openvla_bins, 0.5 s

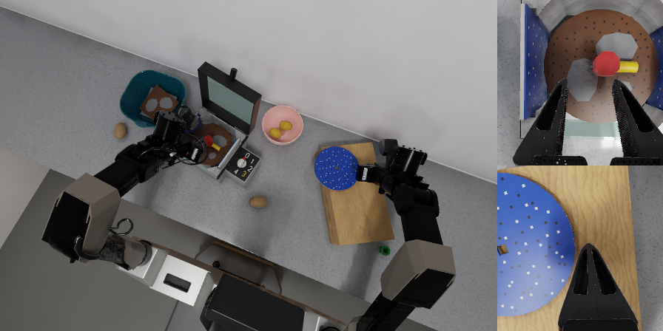R 380 2 794, 3 -29 96, 100 4 -2, 0. L -161 -82 779, 34 -30 89, 84 53 -13, 39. Camera 907, 0 -24 -97

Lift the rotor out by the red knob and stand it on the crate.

128 128 128 128 128 128 0 135 135 126 134 132 128 102
